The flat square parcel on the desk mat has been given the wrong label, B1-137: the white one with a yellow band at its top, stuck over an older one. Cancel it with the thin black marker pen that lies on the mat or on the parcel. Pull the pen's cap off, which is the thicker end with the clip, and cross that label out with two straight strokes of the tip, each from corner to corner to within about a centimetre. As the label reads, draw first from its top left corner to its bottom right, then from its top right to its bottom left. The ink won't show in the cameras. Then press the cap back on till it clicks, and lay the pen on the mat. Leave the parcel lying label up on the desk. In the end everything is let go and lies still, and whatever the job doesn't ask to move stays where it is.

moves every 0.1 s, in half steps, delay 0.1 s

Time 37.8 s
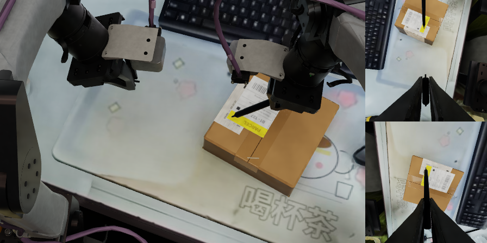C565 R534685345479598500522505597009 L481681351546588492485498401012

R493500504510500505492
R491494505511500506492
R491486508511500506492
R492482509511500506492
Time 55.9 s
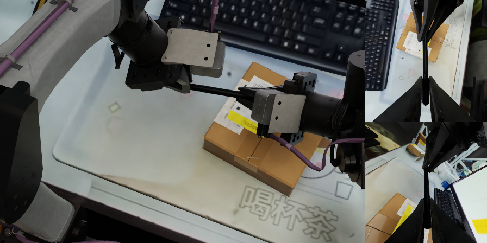C565 R521684349414529542515436576009 L502681350548587492482501402012

L520504501
L521504503
L523502501
L523500501
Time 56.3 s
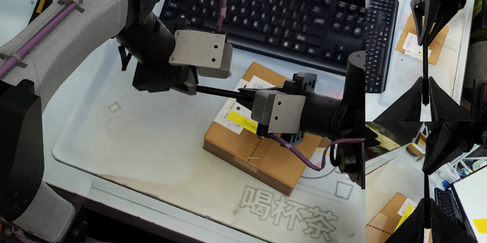C565 R521684349414530542515437576009 L504682350548587491482499402012

L522498504
L522498504
L524496506
R499498499 L527494503503500495490
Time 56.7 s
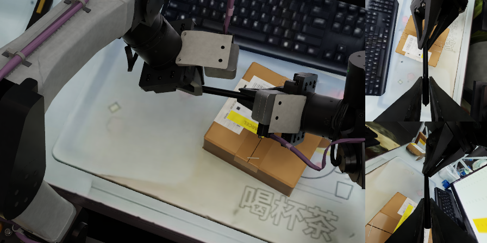C565 R522684349414530542515437576009 L506682349548587491482499402012

R496496498 L530494503503500495490
R495496497 L533492500503500495490
R493496498 L500500500500500500490
R493496498 L500500500
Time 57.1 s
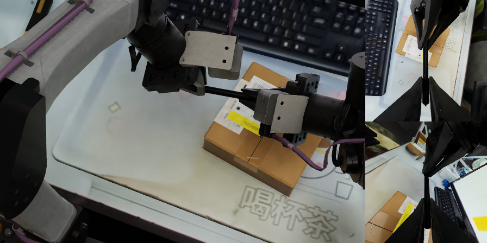C565 R522685349415530542516438577009 L507682349546588491482500402012

R492494500
R492494500
R492494500
R486494494501494501492 L521490497499504490490
R481492490503490503492 L540480494500508479490
R473488484504486504492 L557470492499512469490
R462482478505480506492 L576458489499516460490
R453478475507476507492 L589448485500518452490
R445474469508472509492 L602438482500522443490
R448474469508472509492 L597438483500522443490
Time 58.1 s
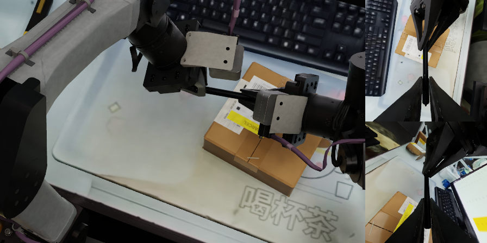C565 R522685349415530542516438577009 L507682349546588491482499402012

R449474470508472509492 L596438484500522443490
R449474470508472509492 L596438484500522443490
R449474470508474509492 L596438484500522443490
R462480478505480506492 L576454489500516457490
R474488486504486504492 L554468495500512470490
R474488486504486504492 L554468495500512470490
R482492489503490503492 L537478496500508479490
R490496495501494501492 L523486498501504486490
R496500498500498500492 L514492501502502493490
R496500498 L511494501502502493490
R501502501500500500492 L503498500501500499490
R504504502499502499492 L496502501501500501490
R508506503 L490504501501498504490
R510506505499504499492 L486506502501498507490
R514508506497506497492 L482508500501498510490
R517510507497508497492 L477510502501496513490
R519510510497508497492 L472514501501496516490
R518512508497508497492 L473512500501496516490
R515510508497508497492 L474512501502496514490
R515510508497508497492 L474512501502496514490
R515510508497508497492 L474512501502496514490
R515510508497508497492 L474512501502496514490
R515510508497508497492 L474512501502496514490
R515510508497508497492 L474512501502496514490
R514510506497506497492 L477512502501496513490
R508506503499504499528 L489506499500498506490
R503502500499500499528 L501500499499500499490
R533502495499500499521 L506498498
R559500488 L516494494498502491490
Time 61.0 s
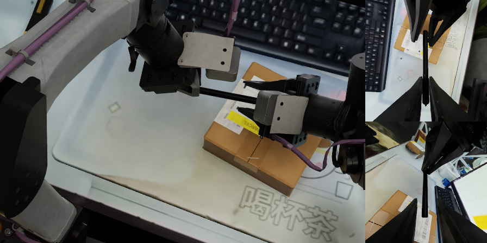C565 R523686349415532543516438577036 L505684350542591492483499401012

R554496489 L517492493496502490490
R555488483503494503500 L517492493496504490490
R555480478505490503500 L517492493496504490490
R543474483507488505500 L519492494496504490490
